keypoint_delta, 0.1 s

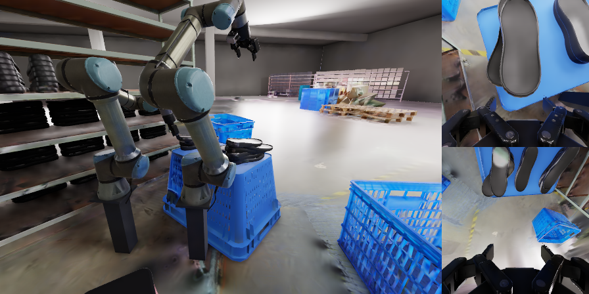R 134 -132 1029, 30 72 63, -77 -20 60, 88. L -306 337 1207, 23 96 14, 50 0 -86, 87. Camera 920, 0 32 95, 100 1 0

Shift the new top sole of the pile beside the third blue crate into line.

R500500500503501497496499503 L533517517503501497498501505
